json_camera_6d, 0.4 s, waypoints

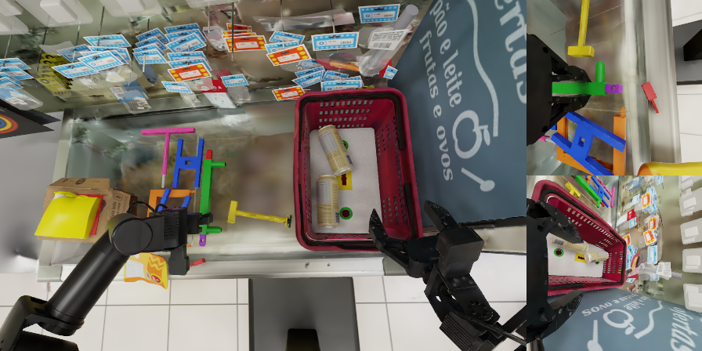R 293 61 589, -5 -64 77, 98 -19 -9, 103. L -198 137 893, 14 1 99, -99 0 14, 29. Camera 882, -13 -23 -96
{"right": {"position": [0.293, 0.061, 0.589], "rotation": [-0.208, -0.747, -0.632, 0.977, -0.194, -0.093], "gripper": 0.103}, "left": {"position": [-0.198, 0.137, 0.893], "rotation": [0.000, 1.000, -0.014, -0.990, 0.002, 0.139], "gripper": 0.029}}

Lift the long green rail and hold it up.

{"right": {"position": [0.293, 0.061, 0.589], "rotation": [-0.208, -0.747, -0.632, 0.977, -0.194, -0.093], "gripper": 0.099}, "left": {"position": [-0.198, 0.137, 0.893], "rotation": [0.000, 1.000, -0.014, -0.990, 0.002, 0.140], "gripper": 0.000}}
